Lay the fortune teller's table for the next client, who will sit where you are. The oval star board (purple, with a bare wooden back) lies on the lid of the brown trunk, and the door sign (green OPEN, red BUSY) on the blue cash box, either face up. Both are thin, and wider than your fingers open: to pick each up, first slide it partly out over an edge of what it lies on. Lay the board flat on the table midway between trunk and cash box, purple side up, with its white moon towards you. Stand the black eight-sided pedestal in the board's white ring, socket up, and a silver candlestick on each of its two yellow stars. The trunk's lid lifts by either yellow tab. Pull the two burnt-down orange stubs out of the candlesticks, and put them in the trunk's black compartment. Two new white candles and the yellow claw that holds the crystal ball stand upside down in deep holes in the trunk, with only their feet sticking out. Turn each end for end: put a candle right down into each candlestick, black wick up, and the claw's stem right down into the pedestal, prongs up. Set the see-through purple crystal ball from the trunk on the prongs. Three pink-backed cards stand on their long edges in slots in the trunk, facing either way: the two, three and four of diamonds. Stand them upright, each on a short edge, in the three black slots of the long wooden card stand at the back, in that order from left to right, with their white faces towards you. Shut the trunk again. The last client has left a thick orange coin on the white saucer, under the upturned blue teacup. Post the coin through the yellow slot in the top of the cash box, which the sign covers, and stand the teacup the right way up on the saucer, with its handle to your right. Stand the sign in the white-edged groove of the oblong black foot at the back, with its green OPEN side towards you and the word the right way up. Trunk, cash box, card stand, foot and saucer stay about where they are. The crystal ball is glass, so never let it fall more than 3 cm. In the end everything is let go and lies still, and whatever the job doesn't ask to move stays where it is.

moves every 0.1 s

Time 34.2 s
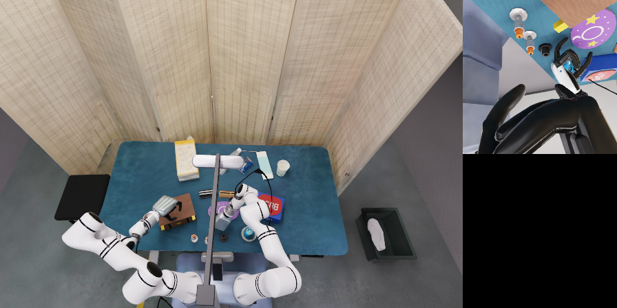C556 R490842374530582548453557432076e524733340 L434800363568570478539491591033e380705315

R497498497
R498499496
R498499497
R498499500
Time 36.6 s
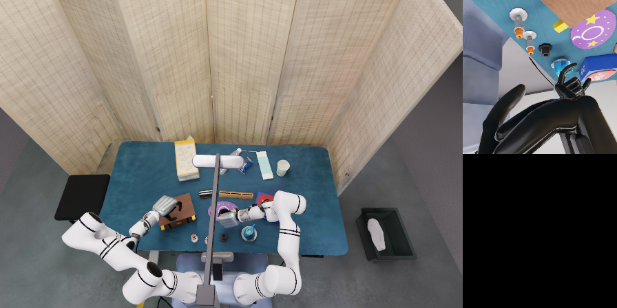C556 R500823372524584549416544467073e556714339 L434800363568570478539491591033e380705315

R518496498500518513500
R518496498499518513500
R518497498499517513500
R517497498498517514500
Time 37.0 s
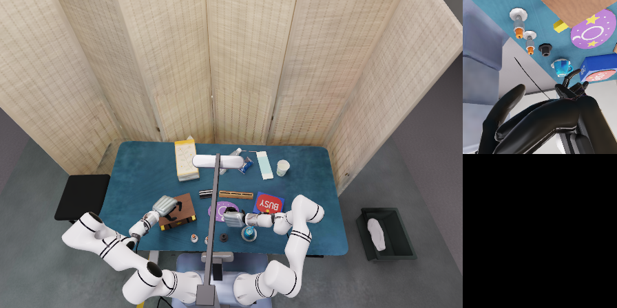C556 R507822372519588544405527488073e572721334 L434800363568570478539491591034e380705315

R517497498498516515500
R515497498498515515496
R515497497498515514500
R515497497497515514500
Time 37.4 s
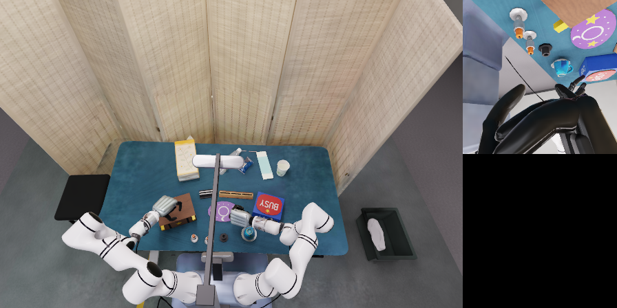C556 R514820372510592538401508508068e582729328 L434800363568570478539491592034e380705315

R515498497497515515500
R515498498497515515500
R515498498497515515500
R516498499497514515500
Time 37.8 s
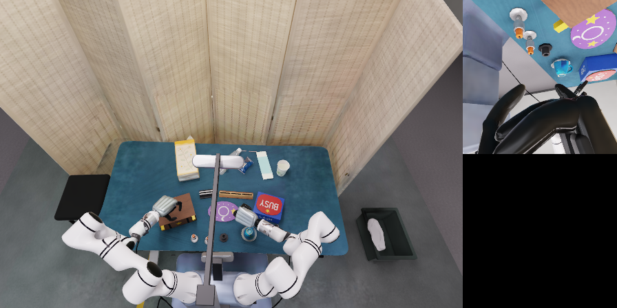C556 R519819371498594533405488528068e589737322 L434800363568570478539491592034e380705315

R516498499497514515500
R516498499497514515496
R515498498497514515500
R516499498498514514500
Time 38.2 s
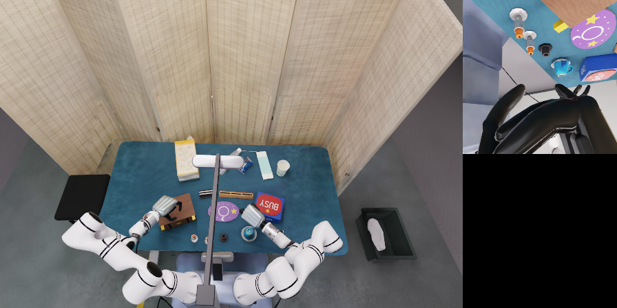C556 R526818371484594531417471547063e593744315 L434800363568570478539491592034e380705315

R516499498497514515500
R516500498497514515500
R517500499498514515500
R516500498498514515500
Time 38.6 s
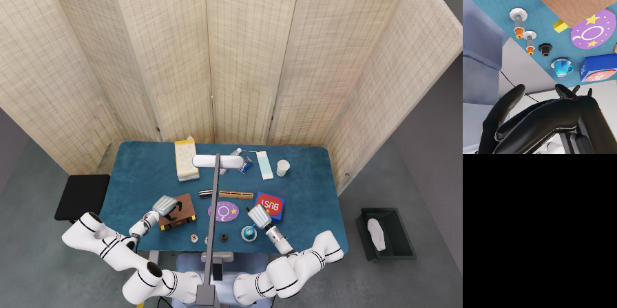C556 R532818370470590531435457563063e595752307 L434800363568570478539491592034e380705315

R517500499498514515500
R517500498499514515500
R518501498499514514500
R517501498499514515500
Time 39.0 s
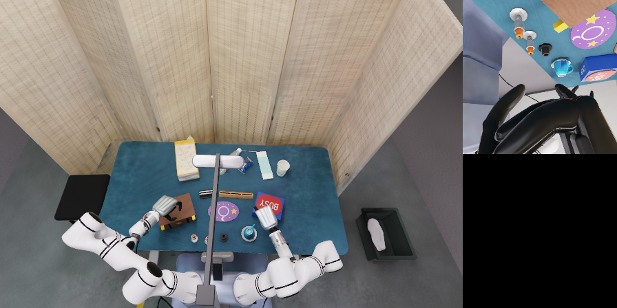C556 R538818370458583536459447574063e595759300 L434800363568570478539491592034e380705315

R518501499500515515500
R519502498501515514500
R519503498501515514500
R519505498502514513500
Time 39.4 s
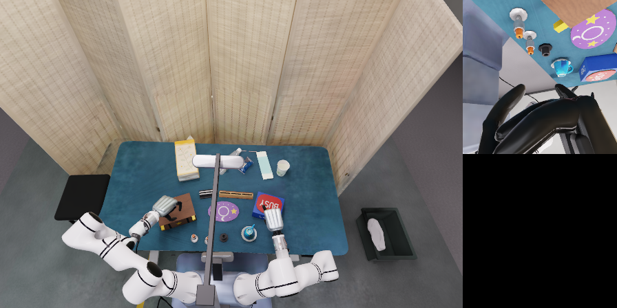C556 R546819369451574546486441579062e593766293 L434800363568570478539491592034e380705315

R517506498502513512500
R510504498501508507500
R505507499501504503500
R504509500501503502500
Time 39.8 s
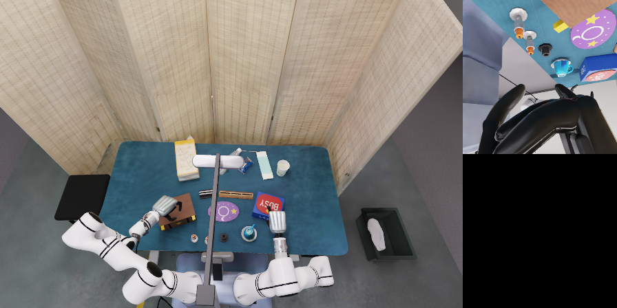C556 R550821369449569552499439579062e590771289 L434800363568570478539491592034e380705315

R503510499500503502500
R502508499500502502500
R502506499
R501505500
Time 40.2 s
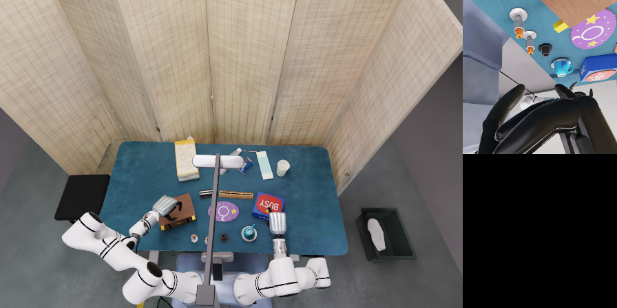C556 R550824369449568553502439579062e587774288 L434800363568570478539491592034e380705315

R501506500
R500508500
R500506499
R499503499
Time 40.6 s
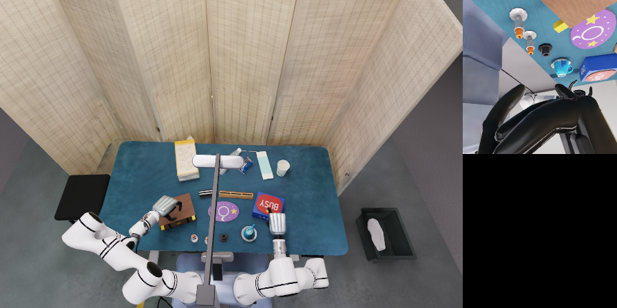C556 R551826369450568554502439579062e586775288 L434800363568570478539491592034e380705315

hold
hold
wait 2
R501504502
R501509505
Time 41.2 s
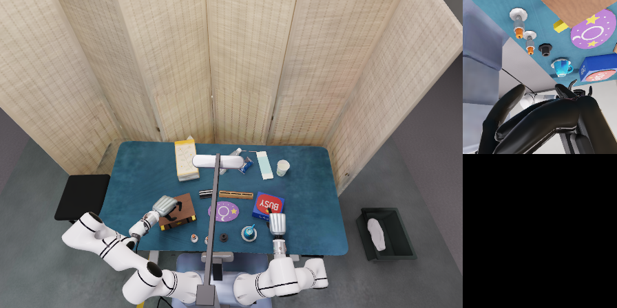C556 R551828369449567554502439579062e585776288 L434800363568570478539491592034e380705315

R502516509
R501520511500501501500
R501519510
R500516508
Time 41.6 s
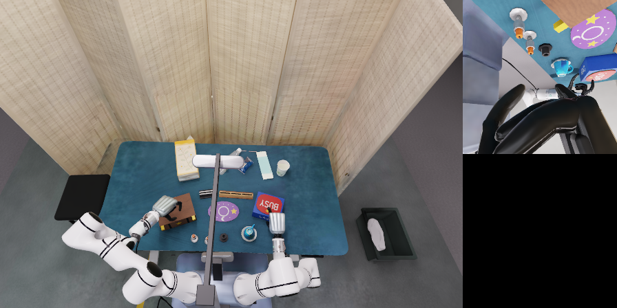C556 R552835373449567554504439579062e580780290 L434800363568570478539491592034e380705315

R501511506
R500508504
R498504498
R497502494
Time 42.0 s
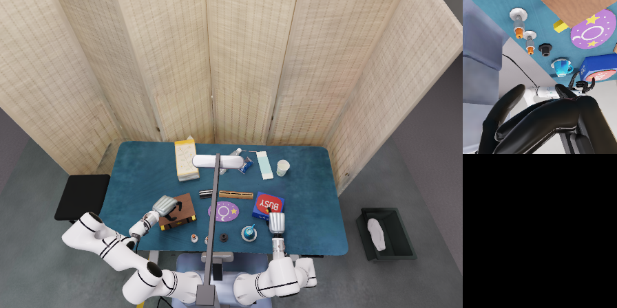C556 R552837374449567555504438579062e577782290 L434800363568570478539491592034e380705315

R495502487
R493502483
R495502489
R496502491
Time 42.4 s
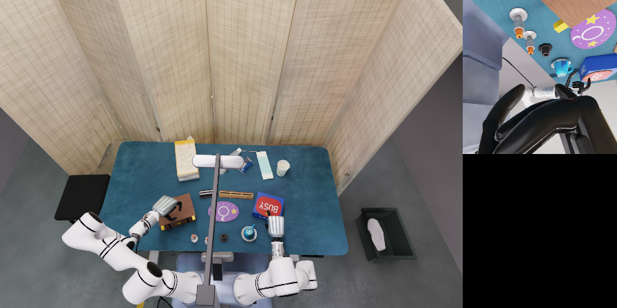C556 R551837369450567555504438578062e577783287 L434800363568570478539491592034e380705315

R495502489
R495502488
R496502492
R497501494
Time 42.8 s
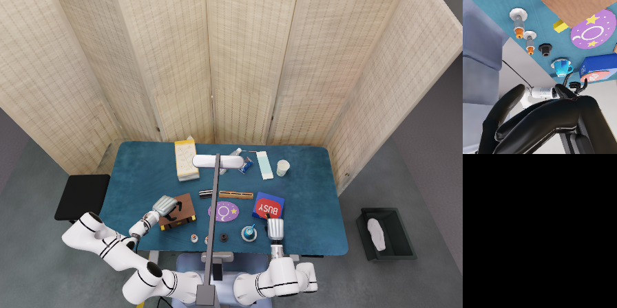C556 R550837366449567555504438578062e577783285 L434800363568570478539491592034e380705315

R496500493
R496500492
R498500494
R499498497
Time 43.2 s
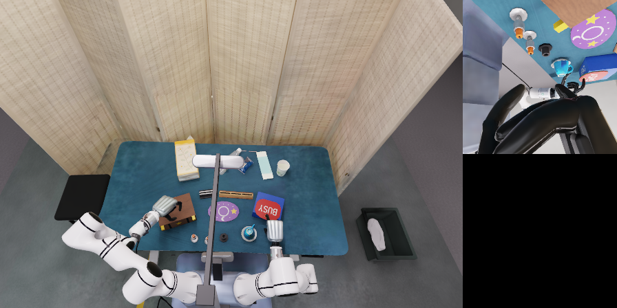C556 R549837364449567554504439579062e577783284 L434800363568570478539491592034e380705315

R500497499
R500498499
hold
hold
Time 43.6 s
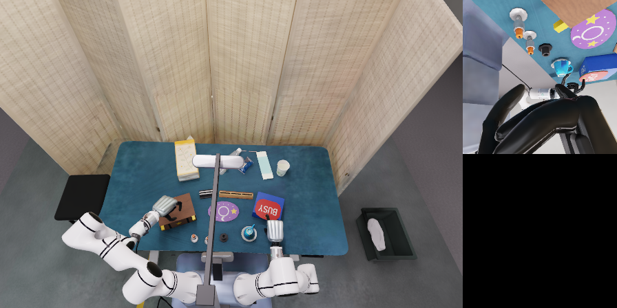C556 R549836363449567554504439579062e578782284 L434800363568570478539491592034e380705315

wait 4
R500499502500500500495
R500499504500500500495
R500498508500500500490
R500497512500500500492
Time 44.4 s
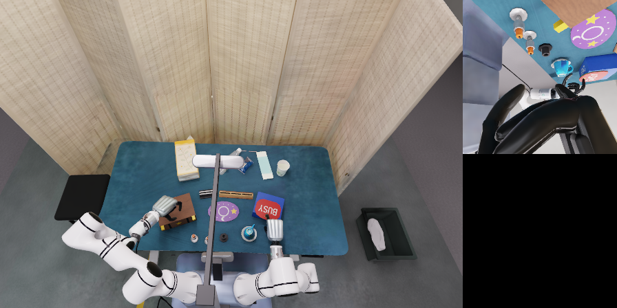C556 R548836365449567554504439579050e578782285 L434800363568570478539491592034e380705315

R500496513500500500488
R501497512500500500492
R501498509
R500498508500500500492
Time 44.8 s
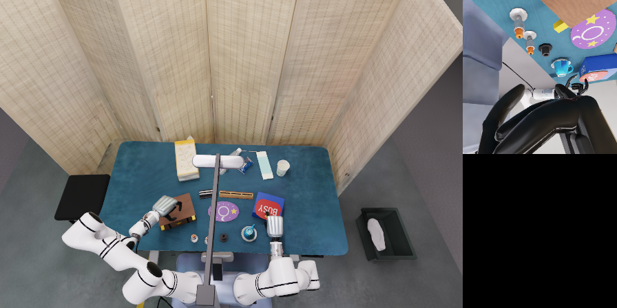C556 R549834369449567554504439579035e579781288 L434800363568570478539491592034e380705315

R500498508500500500492
R500498508
R500499506
R500499505
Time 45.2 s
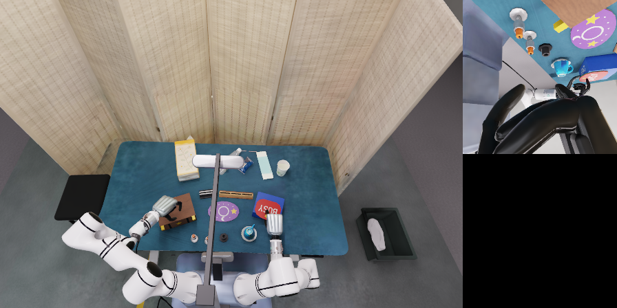C556 R548834371449567554503439579028e579781289 L434800363568570478539491592034e380705315

R501499505
R501499504500500500475
R500499502500500500475
R500502501499500500489
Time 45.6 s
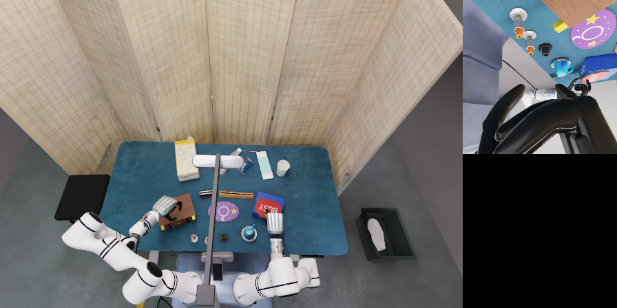C556 R549833372449566555503438578016e580781290 L434800363568570478539491592034e380705315

R499503500499500500490
R499503500499500500490
R499503500
R500503500
R500503500
R500503500
R500502500
R500502500
R500502500
R500502500
R500503500
R500503500
R500502500
R500502499
R500502499
R499498499 L507502504502498500500
R499493498 L514504508503495500500
R499485497 L526506511504493497500
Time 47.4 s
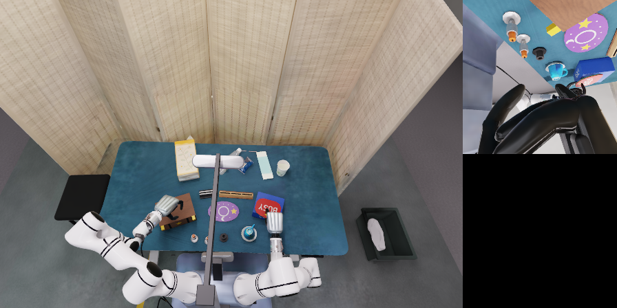C556 R548831372450567555504439579015e581779290 L436801365567572484535488593034e381710318

R499480496 L532507515505492496500
R499480495500500501493 L534507514505493496500
R496481496499499501495 L533507515505495496500
R494480499498498502500 L534508516505496495500
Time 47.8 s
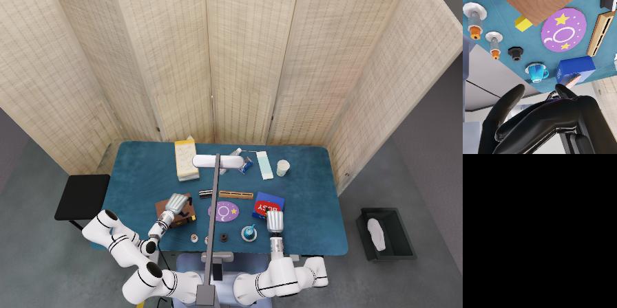C556 R547824371449568552503441580008e586775290 L448805372571570496526479594034e385725325

R493480501498498502500 L534509518505496495500
R495485501 L524506511503497497500
R490486504498498503500 L524505511503499496500
R484485507494496504499 L528507516504500495500
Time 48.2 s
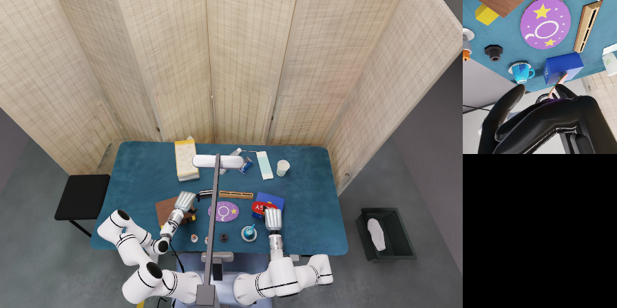C556 R542820371445570546502446584007e590770292 L458807378575567502522473594034e391737330

R480482509494495505499 L533509518504502494500
R488487507497497504499 L523506512502501496500
R484489509494497504499 L523506511502502497500
R476487512490495506499 L529509513502503495500
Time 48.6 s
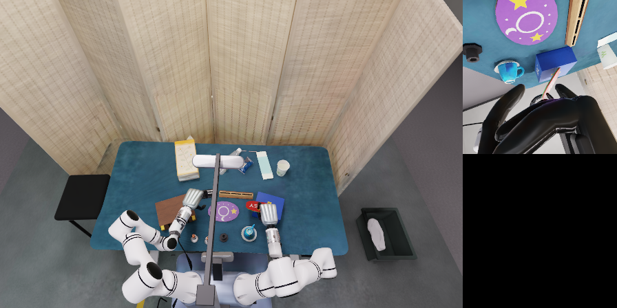C556 R534817374438571533499457590007e592765297 L468810384579562503521468592034e397744332

R475485512493495506499 L527509511502503496500
R477489511492496505499 L518507506501502498500
R472491513489495507499 L513505504
R477490512492496506499 L509503502
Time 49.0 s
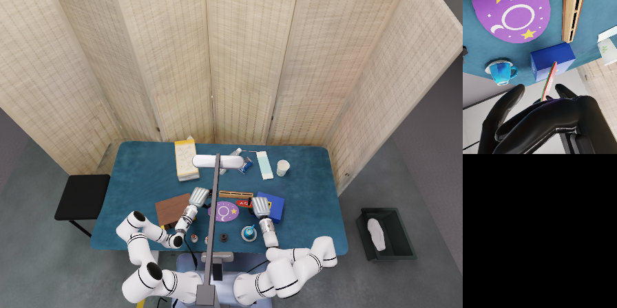C556 R523814377430569518495470595007e592758306 L475813387581559502522466591034e401748333

R477492512491496505499 L505501501
R472494513488495505499 L502500501
R476492512491496504499
R477496512491497504499
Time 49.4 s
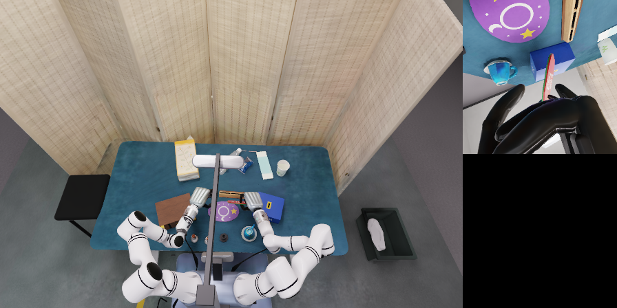C556 R512814380425566501490486598007e589751316 L475813387581559502522466591034e402749333

R475499513489497505499
R476496512491497505499
R481497511493498503499
R485499510494499502499
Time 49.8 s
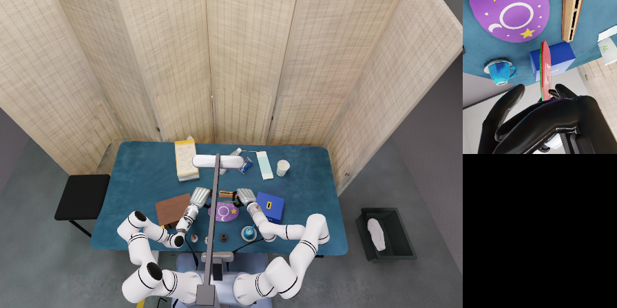C556 R503814383422561488485500599007e584745324 L476813387581559502523466591034e402749333

R487498510495499502499
R490498509496499502499
R492498508497500502499
R495498506498500501499
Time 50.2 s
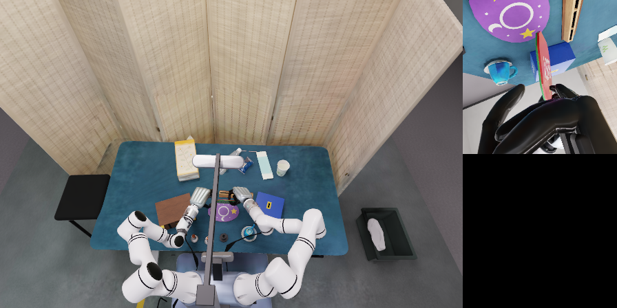C556 R498815385420558482483507598007e581742328 L476813387581559502523466591034e402749333

R496498506499500501499
R496498508499500501499
R495498507498500501499
R495498507498500500499
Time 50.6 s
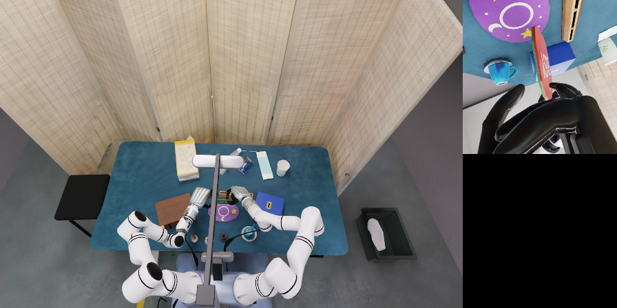C556 R495816386420556478481511598007e579740330 L476813387581559502523466591034e402749333

R498497506
R501498505
R502498504
R503498504
R503498504
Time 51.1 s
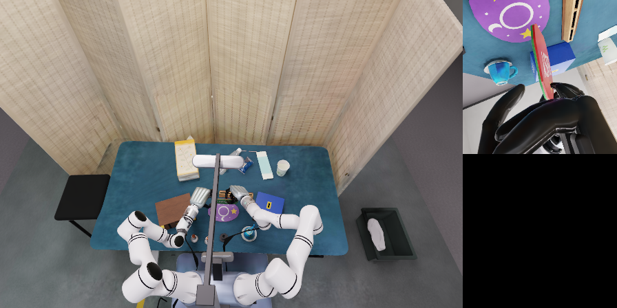C556 R494815386420555478481512598007e578739331 L476813387581559502523466591034e402749333

R503499504
R502499503
R501499502
hold
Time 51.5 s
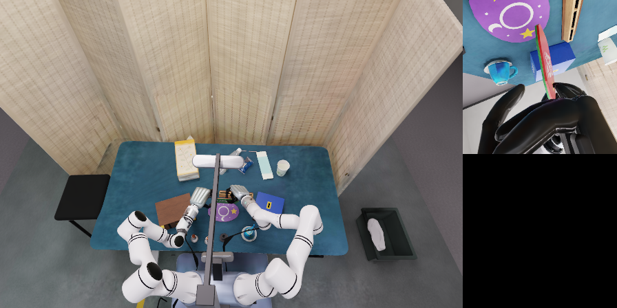C556 R495815387420556479482511598007e578739331 L476813387581559502523466591034e402748334

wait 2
L500500500498500500500
L501500501496500501500
L502499502492500502500
L504499503489499502500
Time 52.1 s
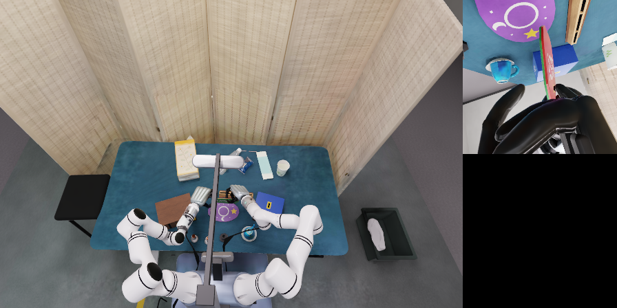C556 R495815387420556479482511598007e578739331 L476814388579561497523474594034e403745335

L507501504490499502500
L510503503493500501500
L507502501496500500500
L505503501
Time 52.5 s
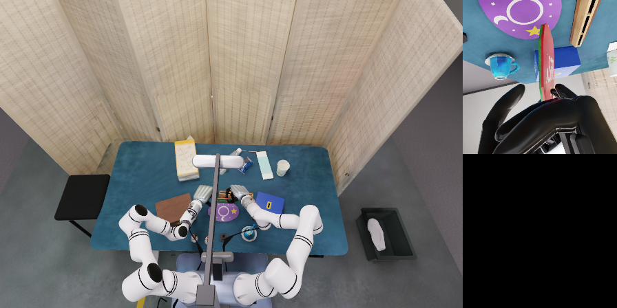C556 R495815387420556479482511598007e578739331 L479814389579561493522483596034e405741337

L506504501
L507505500
L507504500
L504503500
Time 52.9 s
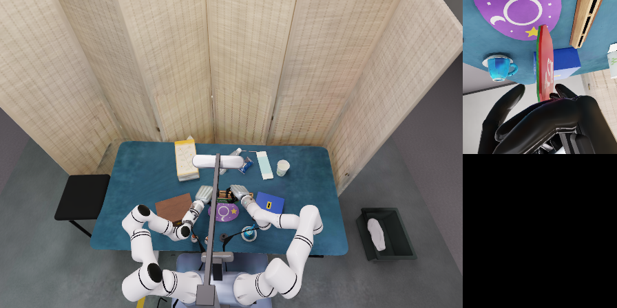C556 R495815387420556479482511598007e578739331 L482816389579561493522483596034e407742338

L504503500
L505504501
L504502500500500500463
L502500500500500500463
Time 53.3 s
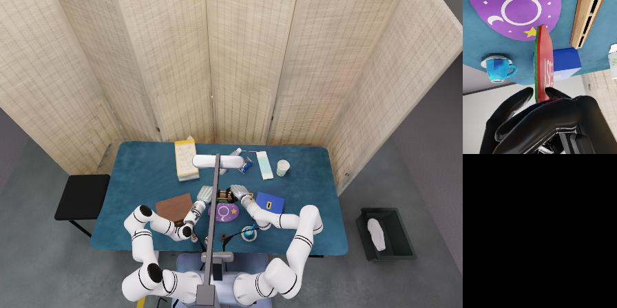C556 R495815387420556479482511598007e578739331 L483817389579561493522483596009e409744338

L500500500500500500489
hold
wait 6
R501500500500500500538
R501500500500500500538
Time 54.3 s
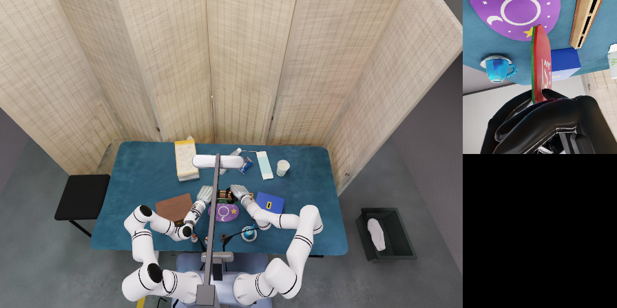C556 R495815387420556479482511598021e578739331 L483817389579561493522483596005e409744338

R500500500500500501523
R498500498499500501506
R498501498
R497500498
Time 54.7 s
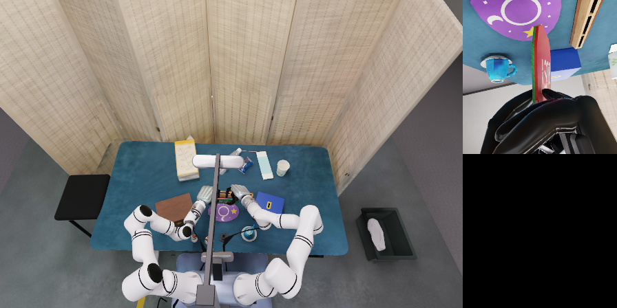C556 R495815387420556480483511598032e578739331 L483817389579561493522483596005e409744338

R498500499
R500494498
R502488497
R505479496502500500500
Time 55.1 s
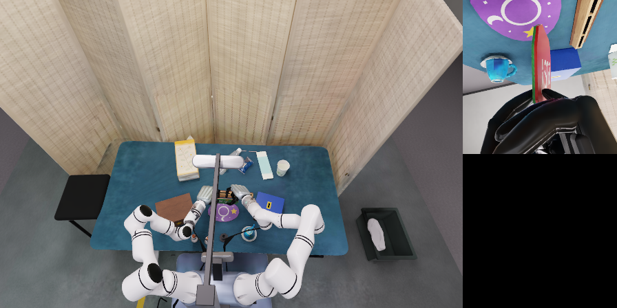C556 R496812386420556479482511598032e579737330 L483817389579561493522483596005e408744338

R508474494503501500500
R512479493507503501500 L495500504500501498500
R516486493511505501500 L489500508499501495500
R517494492514506500500 L477502518498500493500
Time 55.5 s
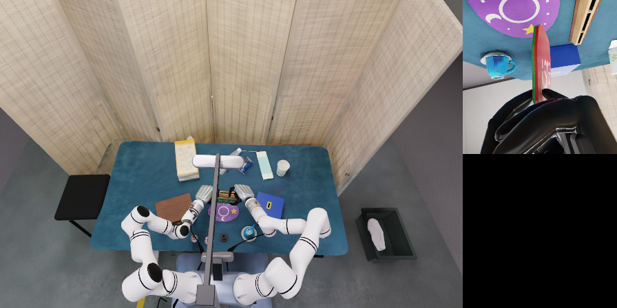C556 R500804383419557489486499599033e584737326 L481817391582556490523483596005e405743337

R516497492515506500500 L470502523497500491500
R513500493510505500500 L473503520498499494500
R515500493510503500500 L473503519497498496500
R518499491512502499500 L474501521495497494500
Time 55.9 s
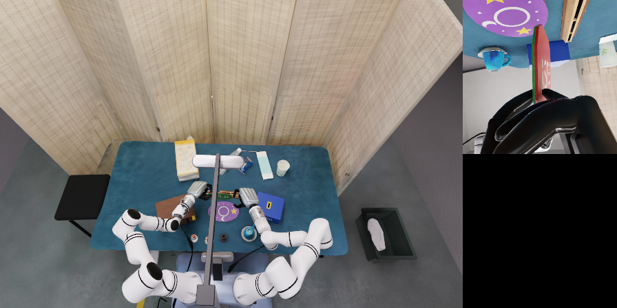C556 R506803380418558503491481598033e589748319 L472818398588545489520486597005e398743333

R520500489510503498500 L469501524495496495500
R523498487509500497500 L470501523494494497500
R529497484508497495500 L470502523493493499500
R528499486506497495500 L475500521494493499500
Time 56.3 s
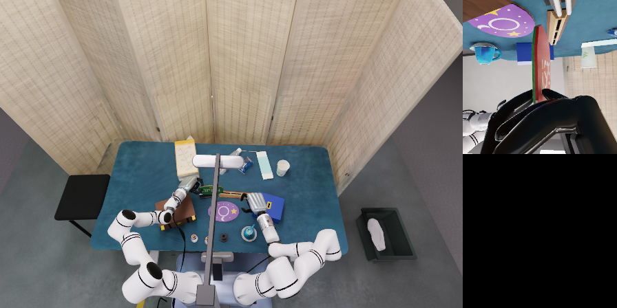C556 R516802375421560510489470595033e595748309 L460818407591540493511494599005e395741332

R526498486501494494500 L480504517495494500500
R526498485498491493500 L487507512495495500500
R524499489498492493500 L490506510496496501500
R519500490495491494500 L496506505
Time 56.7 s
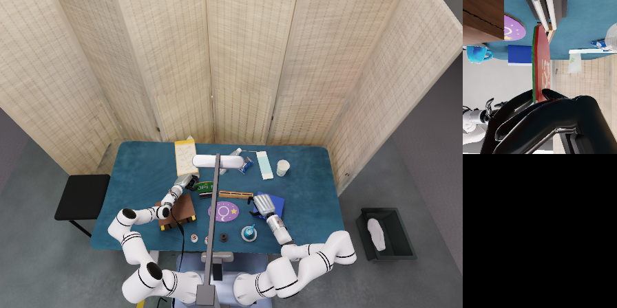C556 R524801370424565500477473593033e601735304 L454821411591540496504500600005e395740332

R517500492494491495500 L499506502
R517500494495492494500 L500507500
R509500496497495496500 L499504500
R507499498497495496500 L499502501
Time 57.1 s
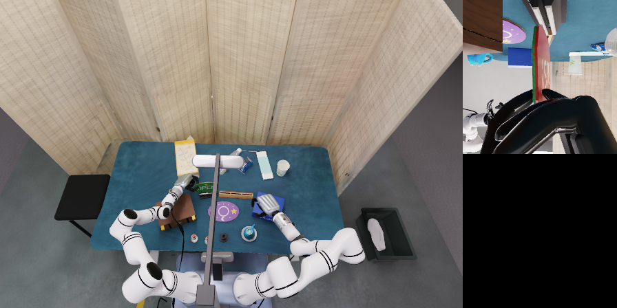C556 R529801368428568488467481592033e601722302 L454822412591541496505500600005e396741332

R506499498496494498500
R509499499496494497500
R508500497496494496500
R506499498498496497500
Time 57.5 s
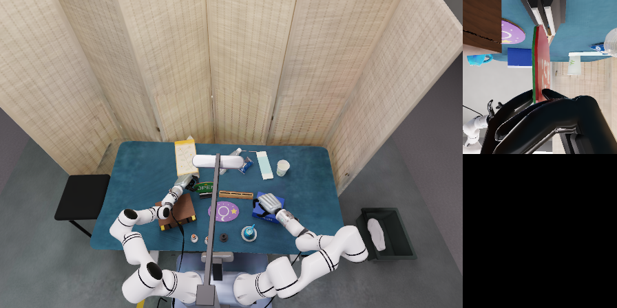C556 R532800366431569479459488591033e600715302 L454822412591541496504500600005e396742332

R506499499498496497500
R506500498497495498500
R505500500499496498500
R503501500
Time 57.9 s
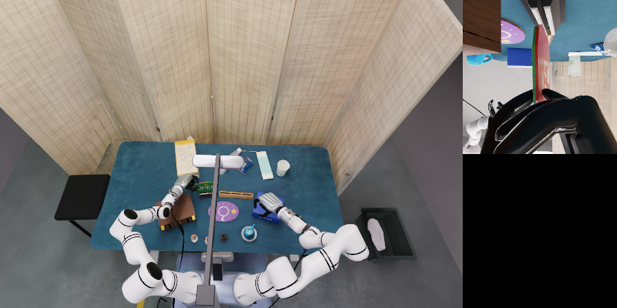C556 R533800366434570473455491589033e599712302 L454822412591541496504500600005e396742332

hold
hold
hold
L500502499500498499500
L500504499501497498500
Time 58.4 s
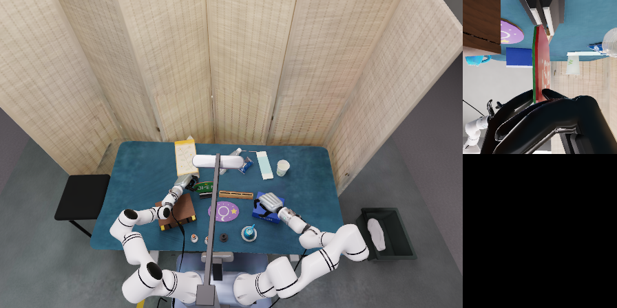C556 R534800366434570473454491589033e599712302 L454823412592540498503500600005e396742332

L500505498501497497500
L500505498501497498500
L500504500
L501505500
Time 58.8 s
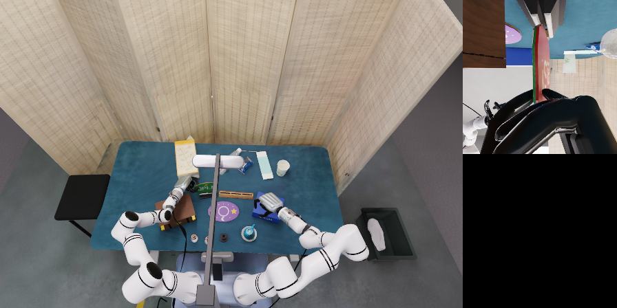C556 R534800366434570473455491589033e599712302 L454825411593538501499499600005e397746332

L500508500
L499509500
L500509500
L500508500
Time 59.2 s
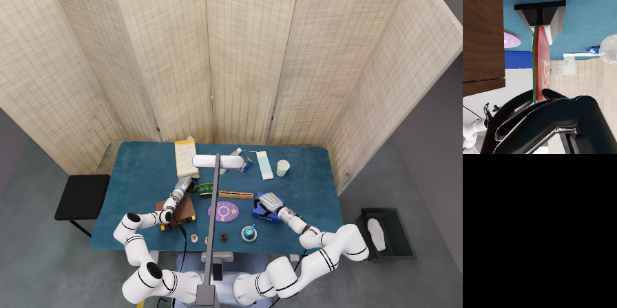C556 R534800366434570473455491589033e599712302 L454828412593537501499498600005e398748331

L500508500
L500508500
L500505499
hold
